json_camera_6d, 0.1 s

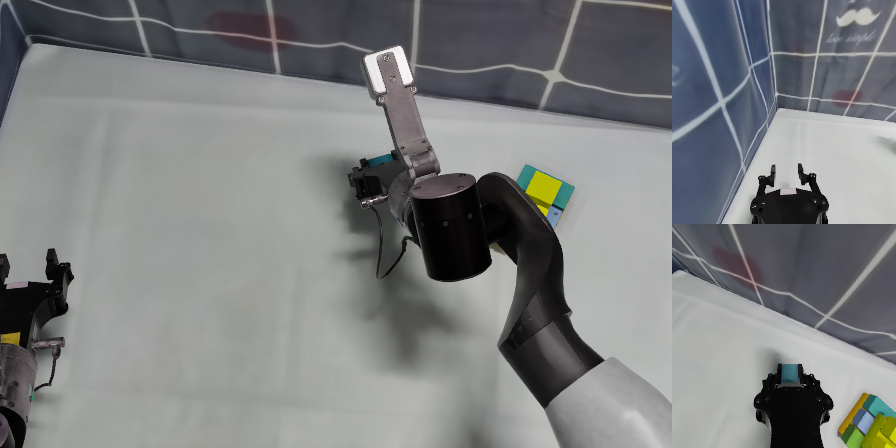R 51 -65 1124, -19 -27 94, 95 -28 11, 29. L -311 44 1035, -10 -61 78, 99 -10 4, 42. Camera 1068, 0 -37 -93
{"right": {"position": [0.051, -0.065, 1.124], "rotation": [-0.230, -0.921, -0.315, 0.955, -0.277, 0.110], "gripper": 0.029}, "left": {"position": [-0.311, 0.044, 1.035], "rotation": [-0.055, -0.783, -0.620, 0.994, -0.102, 0.041], "gripper": 0.042}}

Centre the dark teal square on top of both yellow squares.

{"right": {"position": [0.074, -0.078, 1.080], "rotation": [-0.308, -0.887, -0.344, 0.911, -0.379, 0.161], "gripper": 0.019}, "left": {"position": [-0.311, 0.044, 1.036], "rotation": [-0.056, -0.783, -0.620, 0.994, -0.102, 0.040], "gripper": 0.042}}
